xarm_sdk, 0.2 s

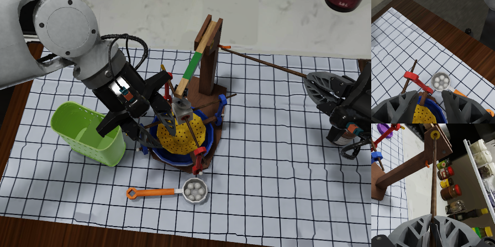R 441 -220 274, 72 60 -35, 54 -18 82, 5. L 319 46 241, -31 -53 -79, -69 70 -20, 25. Camera 88 -12 806, 42 3 -91, 8 -100 0
right.set_servo_cartesian([440.6, -220.4, 273.7, 112.9, -27.0, 118.6])
right.set_gripper_position(59)
left.set_servo_cartesian([319.4, 45.5, 240.8, -165.8, -35.5, -143.5])
left.set_gripper_position(265)

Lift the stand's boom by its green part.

right.set_gripper_position(0)
left.set_servo_cartesian([330.1, 65.0, 241.6, -162.5, -42.7, -140.2])
left.set_gripper_position(164)
